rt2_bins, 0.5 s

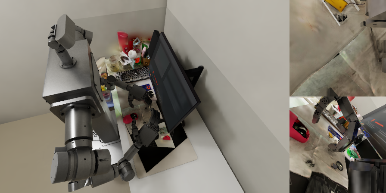R 287 -154 149, 1 93 -37, -99 -4 -12, 110, tips -62 -34 151, -95 -159 147, -71 -178 144, -6 -90 64. L 299 14 41, -27 -15 -95, 94 -24 -23, 84, tips -59 67 139, -76 160 130, -54 185 129, -11 105 32. Camera 181 -537 973, 16 55 -82, 96 -28 0

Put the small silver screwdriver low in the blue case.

0 128 128 128 128 128 128 25 128 128 128 128 128 128 128 128 128 128 128 128 117 131 124 128 128 128 84 128 128 128 128 128 128 126 131 128 128 128 128
